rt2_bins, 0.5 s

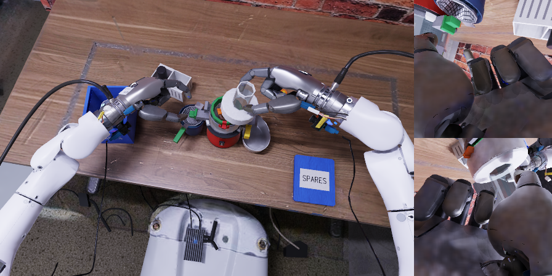R 516 -34 237, -28 77 -57, -94 -35 -1, 35, tips -52 -141 231, -51 -186 233, -20 -138 138, 3 -141 131, 16 -149 122. L 521 116 137, 1 -77 -64, 100 2 0, 46, tips -74 144 214, -73 200 215, -36 150 119, -14 155 117, 2 161 108. Camera 187 0 810, 36 6 -93, 17 -99 0

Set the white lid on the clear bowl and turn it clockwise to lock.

0 131 143 129 121 126 141 255 128 128 128 128 128 128 128 128 128 128 128 128 128 128 128 128 128 128 128 128 128 137 128 128 128 128 128 128 128 128 128 128 128 128 128 128 128
